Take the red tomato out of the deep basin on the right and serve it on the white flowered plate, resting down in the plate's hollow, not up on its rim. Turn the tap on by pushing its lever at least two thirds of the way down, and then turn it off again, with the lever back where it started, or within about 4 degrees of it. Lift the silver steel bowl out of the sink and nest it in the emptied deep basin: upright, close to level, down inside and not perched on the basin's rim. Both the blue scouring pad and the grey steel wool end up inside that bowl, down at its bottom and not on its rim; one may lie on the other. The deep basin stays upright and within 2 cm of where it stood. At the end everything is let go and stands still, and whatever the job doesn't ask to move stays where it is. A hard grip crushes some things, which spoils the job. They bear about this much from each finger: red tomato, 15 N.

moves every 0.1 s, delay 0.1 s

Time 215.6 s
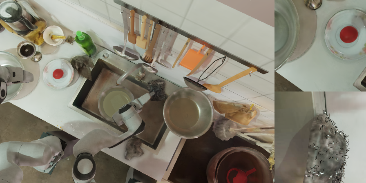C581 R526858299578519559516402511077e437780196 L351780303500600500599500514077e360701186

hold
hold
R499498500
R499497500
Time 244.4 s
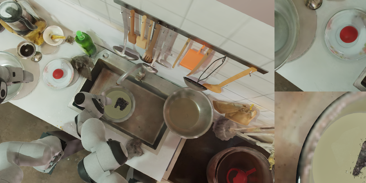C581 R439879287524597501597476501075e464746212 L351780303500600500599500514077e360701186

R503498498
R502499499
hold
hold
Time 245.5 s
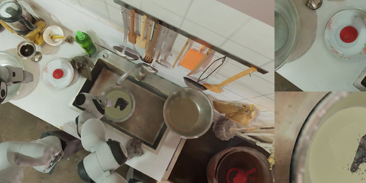C581 R441881284526597499597474500075e464746212 L351780303500600500599500514077e360701186

R498527508501499498500
R497524510502499498500
R496522510502499498500
R496520509502500498500
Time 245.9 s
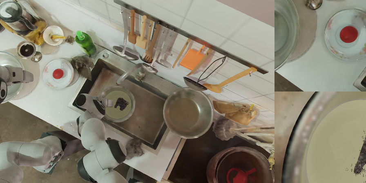C581 R442886284528596499596472500075e463750213 L351780303500600500599500514077e360701186

R498519509501500495491
R499519509501500491491
R499516509501499490500
R497515508501499491505
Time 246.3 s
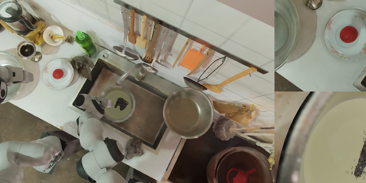C581 R443889284533594499594467500062e460753213 L351780303500600500599500514077e360701186

R496513508501499494460
R497512508501500497460
R498511508501500499460
R499510508500500499472
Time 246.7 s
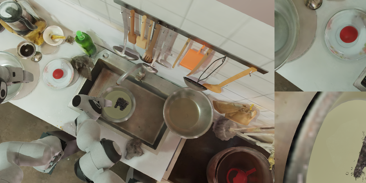C581 R442890284539592500592461500017e458756212 L351780303500600500599500514077e360701186

R499510507500500500494
R498509506500500500494
R498508504500499501494
R498508501
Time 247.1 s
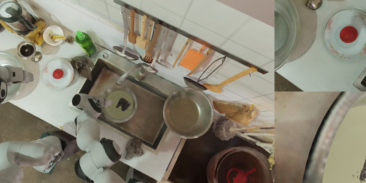C581 R442890286540592500592460500006e457757212 L351780303500600500599500514077e360701186

R499508500
R500507499
R500507498
R500507498
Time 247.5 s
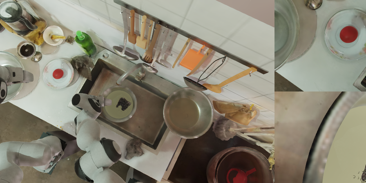C581 R442890286540592500592460500006e457758212 L351780303500600500599500514077e360701186

R500507498
R500507498
R500507498
R505484498499500500495
R510460497
R515437496499500499495
R518417493
R515427489
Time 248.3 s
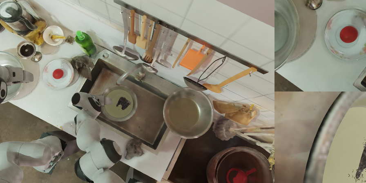C581 R444885288541591501591459498006e458754211 L351780303500600500599500514077e360701186

R518421484498498499494
R520419480497498499493
R524413478497498499493
R519431479497498499493
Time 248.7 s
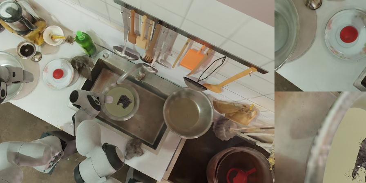C581 R447866289542591501591458497007e462740207 L351780303500600500599500514077e360701186

R520428478498498499493
R522426476498497499493
R525419474498497499493
R520434476497497500493
